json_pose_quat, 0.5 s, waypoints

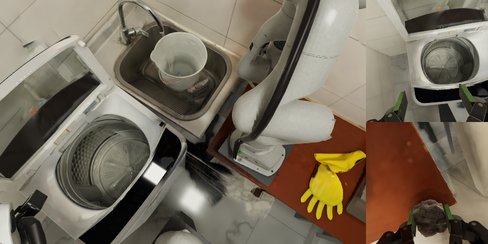R 103 -604 28, -4 -16 -99, 94 -34 2, 49. L 349 310 521, 50 2 -87, -1 -100 -3, 87. Camera 98 56 1052, 17 -23 -96, -80 -60 0
{"right": {"position": [0.103, -0.604, 0.028], "rotation": [0.056, 0.815, 0.573, -0.063], "gripper": 0.049}, "left": {"position": [0.349, 0.310, 0.521], "rotation": [0.012, -0.967, 0.010, -0.256], "gripper": 0.087}}

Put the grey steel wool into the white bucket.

{"right": {"position": [0.194, -0.568, 0.067], "rotation": [0.054, 0.817, 0.571, -0.060], "gripper": 0.010}, "left": {"gripper": 0.088}}
